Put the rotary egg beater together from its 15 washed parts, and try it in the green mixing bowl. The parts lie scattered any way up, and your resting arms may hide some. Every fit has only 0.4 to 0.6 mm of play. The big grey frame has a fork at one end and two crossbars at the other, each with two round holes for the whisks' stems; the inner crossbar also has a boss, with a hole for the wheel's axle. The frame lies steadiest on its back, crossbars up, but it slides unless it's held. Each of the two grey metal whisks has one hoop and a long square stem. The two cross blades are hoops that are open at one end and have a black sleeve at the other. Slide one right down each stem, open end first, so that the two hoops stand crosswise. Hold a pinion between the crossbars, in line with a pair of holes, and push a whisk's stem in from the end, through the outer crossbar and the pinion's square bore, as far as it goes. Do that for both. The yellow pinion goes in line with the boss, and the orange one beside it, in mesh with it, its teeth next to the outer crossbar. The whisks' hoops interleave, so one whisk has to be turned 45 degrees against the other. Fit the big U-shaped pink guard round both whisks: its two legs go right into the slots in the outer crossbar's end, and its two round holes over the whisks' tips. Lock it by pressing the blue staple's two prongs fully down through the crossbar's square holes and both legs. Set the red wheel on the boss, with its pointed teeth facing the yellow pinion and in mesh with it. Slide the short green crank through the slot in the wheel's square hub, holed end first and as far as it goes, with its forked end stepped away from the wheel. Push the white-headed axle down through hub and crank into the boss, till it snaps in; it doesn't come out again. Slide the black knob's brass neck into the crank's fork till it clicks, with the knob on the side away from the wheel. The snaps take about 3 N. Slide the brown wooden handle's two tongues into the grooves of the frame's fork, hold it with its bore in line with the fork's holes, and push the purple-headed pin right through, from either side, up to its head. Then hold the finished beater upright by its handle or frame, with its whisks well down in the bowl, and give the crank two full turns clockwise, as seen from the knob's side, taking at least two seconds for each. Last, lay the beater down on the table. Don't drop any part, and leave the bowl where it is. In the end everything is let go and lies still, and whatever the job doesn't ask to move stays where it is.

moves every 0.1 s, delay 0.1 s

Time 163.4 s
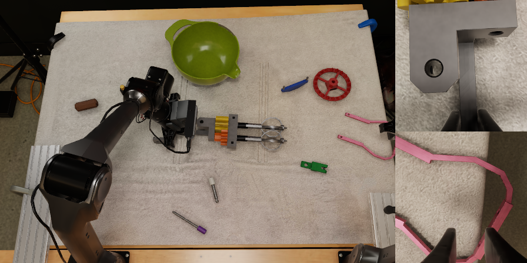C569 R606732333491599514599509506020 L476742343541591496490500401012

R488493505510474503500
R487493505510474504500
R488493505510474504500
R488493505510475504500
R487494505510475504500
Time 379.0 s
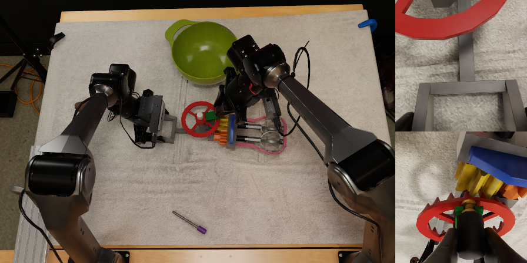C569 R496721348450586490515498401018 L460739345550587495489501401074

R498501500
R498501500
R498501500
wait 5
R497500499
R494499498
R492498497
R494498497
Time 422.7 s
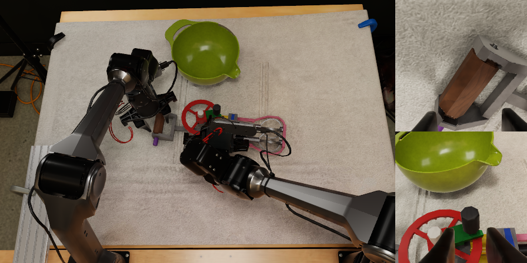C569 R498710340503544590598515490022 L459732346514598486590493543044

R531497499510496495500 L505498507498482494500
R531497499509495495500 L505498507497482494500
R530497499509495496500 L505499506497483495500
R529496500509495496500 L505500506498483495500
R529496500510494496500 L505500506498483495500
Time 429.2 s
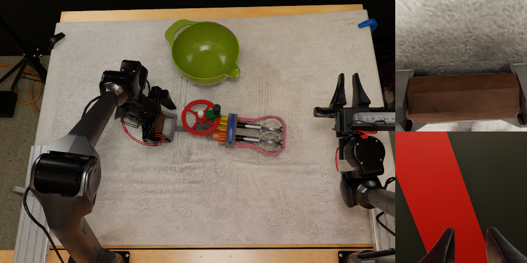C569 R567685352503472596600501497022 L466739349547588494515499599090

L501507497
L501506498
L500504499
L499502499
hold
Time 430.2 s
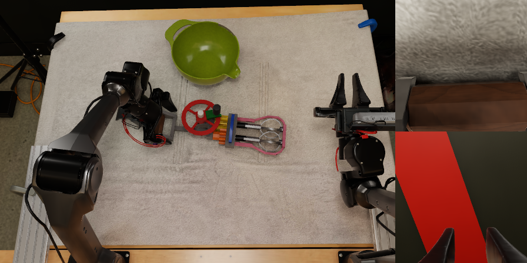C569 R567685352503472596600501497022 L466741349546588492515500599083

L500500500500500500460
L500500500500500500460
L500500500500500500460
L500500500500500500460
hold
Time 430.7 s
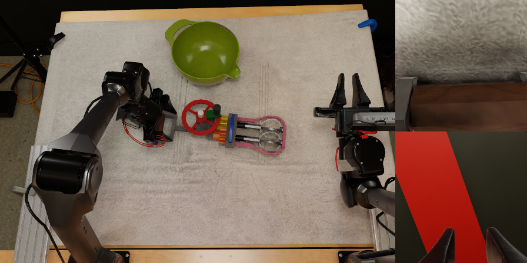C569 R567685352503472596600501497022 L466741349546588492515500599074

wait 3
R500500500500500500519 L499497501503500501490
R500500500500500500519 L498494502506500503490
R500500500500500500511 L496485503513501507490
L496476505519501510490
L495467508523503512490
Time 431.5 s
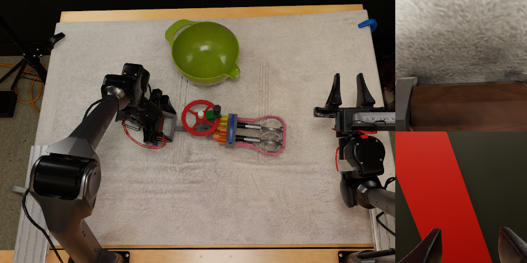C569 R567685352503472596600501497041 L466739348544590498515496599074

L494461509524503513490
L494457510525503514490
L496453510526504514490
L498452510526505514490
L499451510526506514490
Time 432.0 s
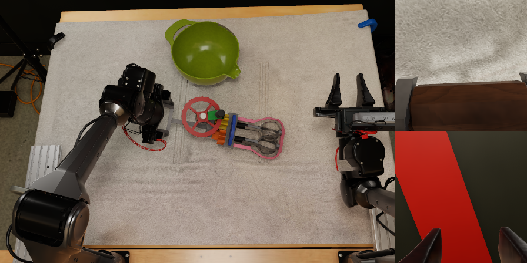C569 R567685352503472596600501497041 L465726349529593522522471593074

L501450510525507515490
L503449509525508515490
L505447508524508515490
L506446508525509516490
L509446507524510517490
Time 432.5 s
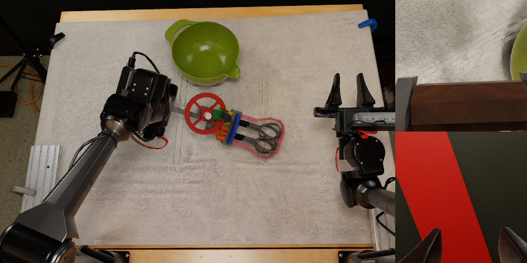C569 R567685352503473596600501497041 L468710350518588545537452579074

L511444508524511517490
L513444507523511518490
L514445506523511518490
L517446505522512519490
L518447504522512519490
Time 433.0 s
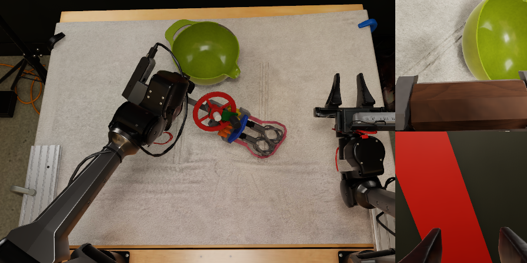C569 R567685352503473596600501497041 L476695350510577564558443559074

L519451504520512519490
L516457503518510517490
L513462503515509515490
L506471504511505511490
L504475504509504510490
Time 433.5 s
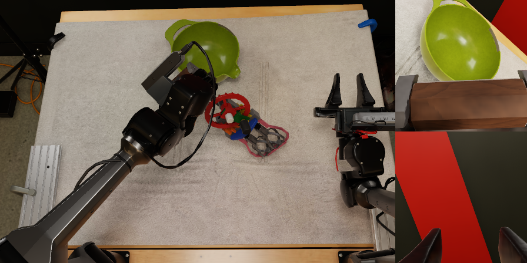C569 R567685352503473596600501497041 L486684349509565576576446537074

L504478504508503509490
L505479504508503508490
L505480504508503508490
L504481504507503507490
L504481505507502507490
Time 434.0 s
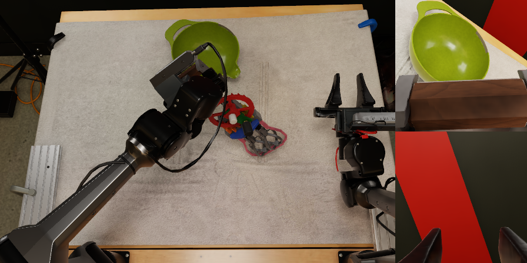C569 R567685352503473596600501497041 L489680348509561579582450529074

L503482505507502507490
L503482505507502507490
L500484505506501506490
L498486506505500505490
L496487506505499504490
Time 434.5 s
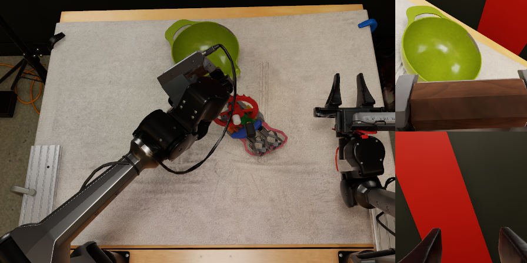C569 R567685352503473596600501497041 L492678348510559580585453524074

L495488506504499504490
L495488506504499504490
L495488506504499504490
L496489504504499503490
L497492503
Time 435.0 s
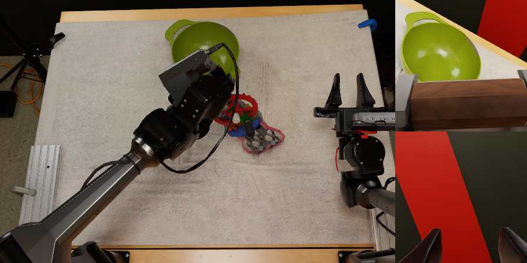C569 R567685352503473596600501497041 L492676349508558581587455523074

L498495502
L499497501
L500497501
L500497500
L500497500
L500498500
L500498500
L500498500
L501498500
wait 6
L513491497503504505490
L526482495506507510490
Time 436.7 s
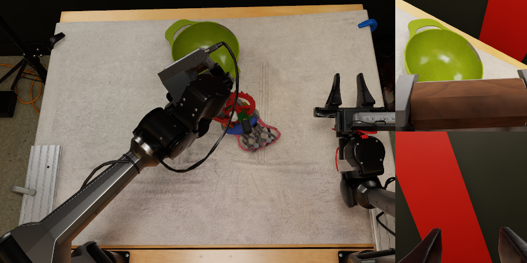C569 R567685352503473596600501497041 L491676349507556582587457523074

L524483496506507510490
L526479493505507510490
L526474490505506509490
L527471489506505509490
L528465486507505508490
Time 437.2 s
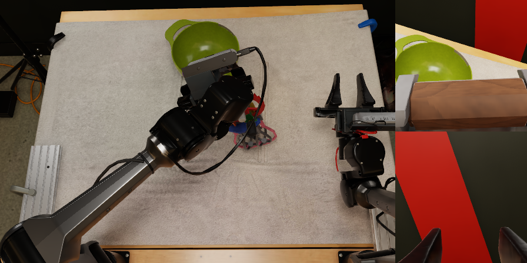C569 R567685352503473596600501497041 L500669347505551586595471511074

L528463485507505507490
L528462485506504508490
L527460486507504509490
L525459487508504510490
L522460487508504510490
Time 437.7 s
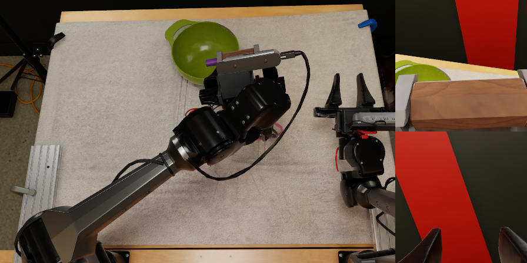C569 R567685352503473596600501497041 L511655343506543590598482502074

L518458493509503511490
L515455498509503512490
L509465500507502509490
R493500502 L496476512505501506490
R486499503 L486486523504501504490
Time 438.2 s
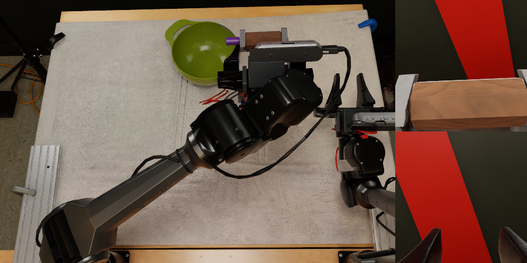C569 R567686352503473596600501497041 L518640342505533594600496496074

R484499503 L485491527503501503490
R477496506 L480492532
R469495508 L479492531
R463494509 L478492532
R461495509 L478491532502502499490
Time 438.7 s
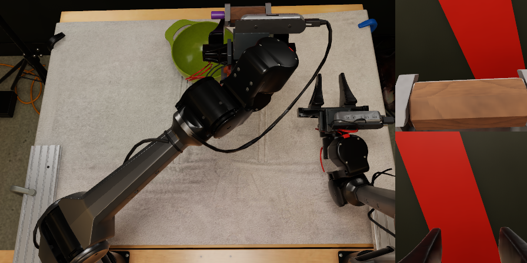C569 R556686353501474596600500499041 L511639355502531595600501497074

R460495509501502502500 L477491532502502499490
R459495509501502502500 L478491533502502499490
R473495507501502502500 L487493522502503498490
R473495507 L488493522502503498490
R468496508 L487492526502503498490
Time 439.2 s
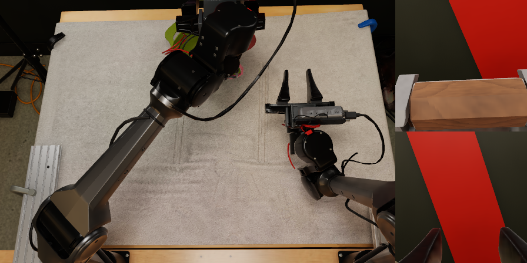C569 R540686356501473596600500499041 L500639369501531595600501499074

R461496509 L484492531502504498490
R458496509 L482494535501503499490
R458497509 L483495534501503499490
R457497510 L485496533501503498490
R472498508 L493494520502504498490
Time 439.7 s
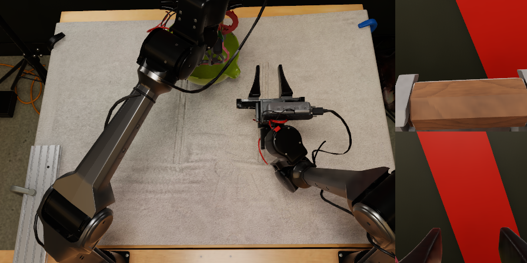C569 R524685359501472596600501499041 L492641383500532595600502499074

R472498507 L498501518500504498490
R467498508499502501500 L502508519498504498490
R460498509 L503514523497504497490
R471498506 L503510516497504497490
R474498506 L503512515496503498490
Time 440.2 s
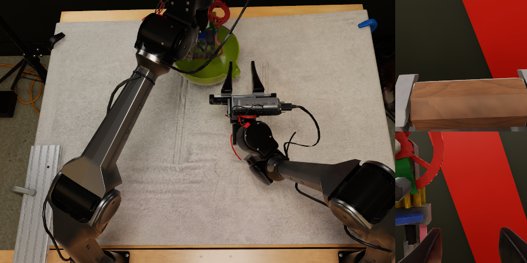C569 R509686362501472596600501499041 L489648392501536593600502498074

R475498506 L505510513496502498490
R474497507 L506508512497502498490
R476497506 L506506510497503498490
R481498505 L506504508498503497490
R487498504 L505499504499503497490
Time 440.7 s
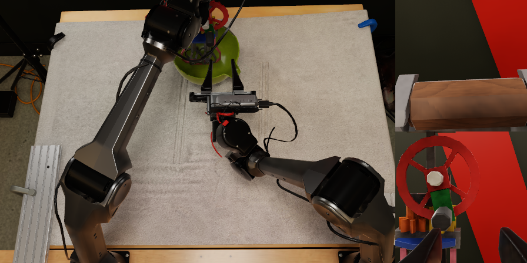C569 R499686364502472596600501499041 L490657399500543590600503498074

R490498503 L504497503500503497490
R491497503 L504494502500502497490
R491497503 L504494502500502498490
R490496503 L505495502500502498490
R490497503 L504496502499503498490
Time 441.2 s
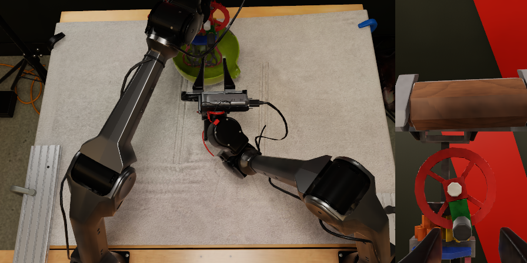C569 R495686365502472596600501498041 L490660401500546589600503498074

R491497503 L504496502499503497490
R494497502 L504494500500503497490
R497497502 L504491498501502497490
R499497502 L504489497502502497490
R499496502 L504489497502502497490
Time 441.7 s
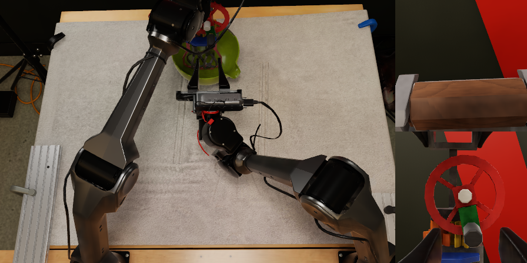C569 R493686365502472596600501498041 L490663403500548588600503498074

R499496502 L504489497501502497490
R499496502 L504489497501502497490
R500497501 L503489498502502498490
L502492498
L501495498
L500495499
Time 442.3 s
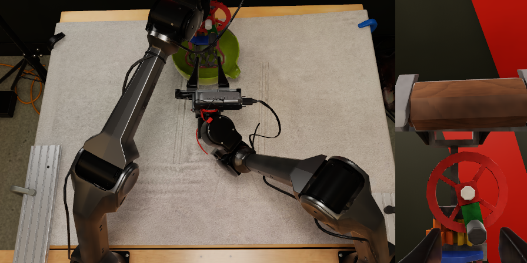C569 R493686366503473596600501497041 L491661402502548588600501497074

L500496499
L500497499
L500498499
hold
hold
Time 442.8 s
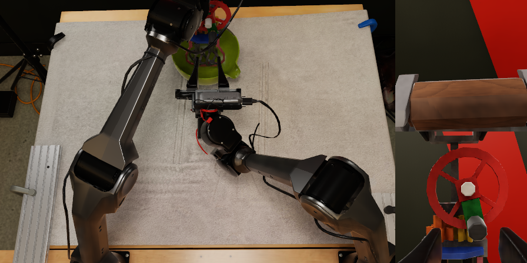C569 R492686366503473596600501497041 L491660402503546589600501497074

hold
hold
hold
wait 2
R502506506 L500503500501500500490
R504512511 L500506500503500500490
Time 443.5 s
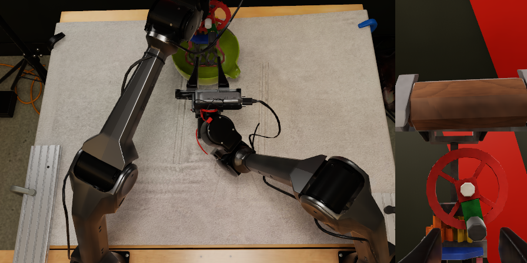C569 R492686366503473596600501497041 L491660402503546588600501496074

R504516514 L500507500504500500490
R504515511 L501504500503500500490
R503513510 L502501499
R502510509 L501499499503500500490
R502509509 L501498498503500500490
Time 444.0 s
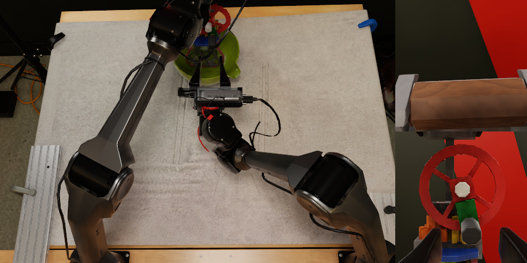C569 R494690369504474596600500495041 L491664402503545589600501496074

R502509509 L501499499503500500490
R502509508501499502500 L500500499
R502509508 L500501499502499500490
R502509508 L500500499
R502507506
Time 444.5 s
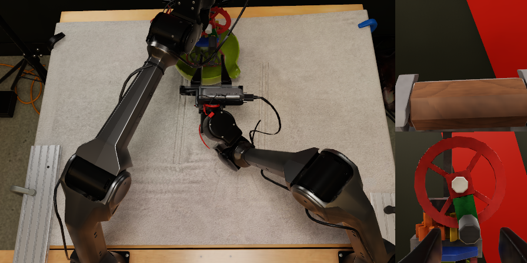C569 R495693372505474596600500495041 L491665402504542590600501495074

R501505504 L500497499
R501503503 L499496499
R500502502 L499496499
R500502502 L499497499
R500502502
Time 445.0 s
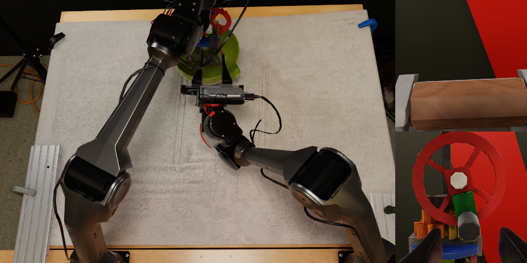C569 R495694372505473596600501496041 L491664402503542591600501496074

R500502501
hold
hold
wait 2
R500498506
R500496511
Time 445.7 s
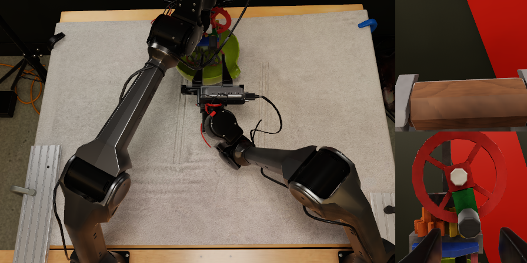C569 R495694373504473596600502496041 L491664401503541591600501496074

R500496513
R500498512
R500500510
R499500509498500498500
R499500509
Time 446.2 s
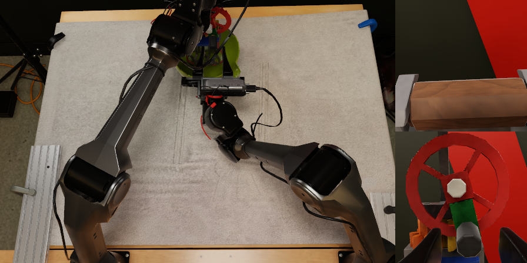C569 R495692377504472596600503496041 L491664401503541591600501496074

R499500510
R500500508
R500501505
R499502502
R499503501
